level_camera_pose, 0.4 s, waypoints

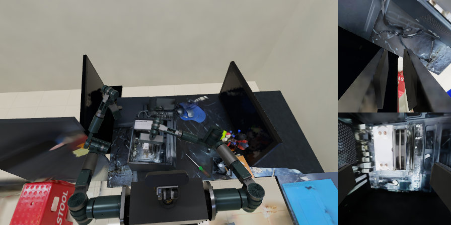R -134 1162 538, -18 96 23, 98 19 -4, 80. L -365 1051 685, -2 100 0, 53 1 -85, 14. Camera 1393, 0 83 56, 100 0 0
R466791385482596523598519496080 L409763421498600500553501415014

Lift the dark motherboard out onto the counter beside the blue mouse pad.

R461814391482596523598520495080 L408763421499600500553501415013
